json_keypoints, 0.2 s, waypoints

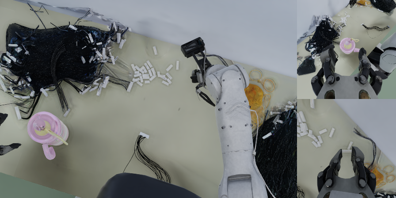R 575 -55 35, 32 31 -90, 69 -73 0, 28. L 197 384 279, 59 -58 -56, -70 -71 0, 69. Camera 189 5 1282, 19 6 -98, 29 -96 0
{"right": {"points": [537.0, -91.6, 142.8, 558.9, -37.4, 35.3, 591.9, -72.2, 35.2]}, "left": {"points": [126.0, 453.7, 346.3, 165.6, 352.6, 278.6, 228.0, 416.0, 278.8]}}

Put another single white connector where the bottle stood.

{"right": {"points": [522.3, -44.7, 139.3, 566.0, 6.1, 39.2, 578.8, -9.3, 39.1]}, "left": {"points": [125.9, 453.5, 346.4, 165.2, 352.0, 278.6, 228.4, 416.4, 278.9]}}
